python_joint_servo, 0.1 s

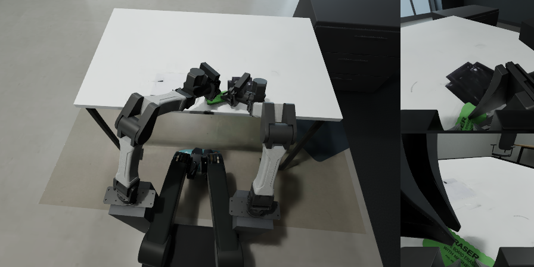R joints 2 119 68 27 -55 -23, 497 -105 24, 50 83 -24, 86 -50 5, 19. L joints -29 117 80 17 15 5, 486 -70 68, 66 -67 -34, -71 -70 1, 18. Camera -199 -32 852, 50 2 -87, 8 -100 2
right.servo_j([0.033, 2.073, 1.183, 0.469, -0.953, -0.403])
right.gripper.move(0.019)
left.servo_j([-0.513, 2.048, 1.397, 0.295, 0.269, 0.088])
left.gripper.move(0.018)

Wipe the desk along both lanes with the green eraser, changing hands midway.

right.servo_j([-0.062, 2.071, 1.130, 0.385, -0.916, -0.433])
right.gripper.move(0.021)
left.servo_j([-0.545, 2.077, 1.551, 0.178, 0.256, 0.094])
left.gripper.move(0.020)
